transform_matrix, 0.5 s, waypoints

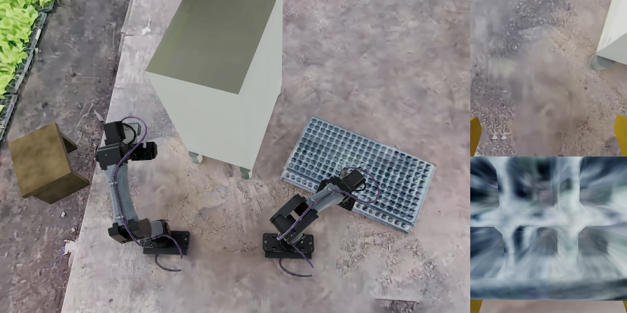R 185 -439 55, 24 -8 -97, -44 -90 -4, 93. L 273 300 314, 47 2 -88, 3 -100 0, 93. Camera -247 -204 1463, 39 12 -91, 5 -99 -11
right matrix: 0.867 -0.439 0.237 0.185 -0.434 -0.898 -0.078 -0.439 0.247 -0.035 -0.968 0.055; gripper: 0.093
left matrix: 0.882 0.032 0.471 0.273 0.028 -0.999 0.016 0.300 0.471 -0.001 -0.882 0.314; gripper: 0.093

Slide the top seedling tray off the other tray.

right matrix: 0.853 -0.453 0.260 0.226 -0.435 -0.891 -0.126 -0.466 0.289 -0.006 -0.957 0.064
